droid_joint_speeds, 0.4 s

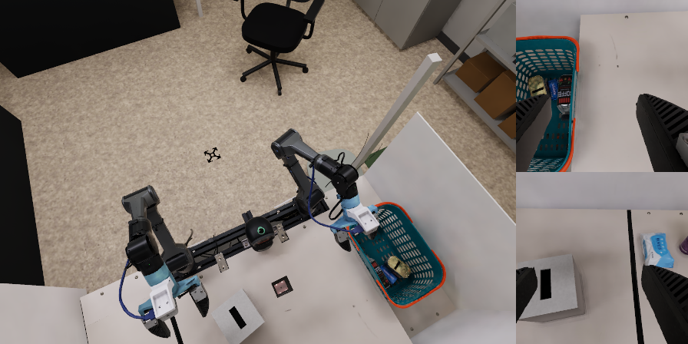R joints 1 41 -68 1 70 0, 210 -274 491, 78 4 -62, 4 -100 -1, 93. L joints 17 43 -55 -13 62 21, 229 305 419, 71 2 -70, -2 -100 -4, 75. Camera 247 -72 1352, -38 18 -91, 43 90 0

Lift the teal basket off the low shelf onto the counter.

[0.00, 0.00, 0.00, 0.00, 0.00, 0.00, 0.00, 0.07, 0.19, 0.24, -0.01, -0.27, 0.19, 0.28]
